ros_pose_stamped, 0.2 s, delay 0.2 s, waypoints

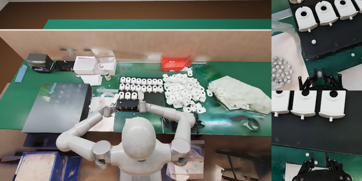R 449 -3 114, 38 10 -92, 8 -99 -8, 25. L 435 201 134, 45 -17 -88, -33 -95 1, 11. Camera -81 14 1349, 51 1 -86, -3 -100 -2
right_pose: {position: {x: 0.4493, y: -0.0027, z: 0.1136}, orientation: {x: -0.979, y: -0.031, z: -0.194, w: 0.047}}
right_gripper: {position: 0.0246}
left_pose: {position: {x: 0.4352, y: 0.2013, z: 0.1337}, orientation: {x: 0.956, y: -0.159, z: 0.243, w: 0.047}}
left_gripper: {position: 0.0108}

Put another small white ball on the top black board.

right_pose: {position: {x: 0.3774, y: 0.0090, z: 0.0547}, orientation: {x: -0.974, y: -0.092, z: -0.207, w: 0.022}}
right_gripper: {position: 0.0238}
left_pose: {position: {x: 0.4416, y: 0.2264, z: 0.1564}, orientation: {x: 0.955, y: -0.156, z: 0.249, w: 0.045}}
left_gripper: {position: 0.0000}
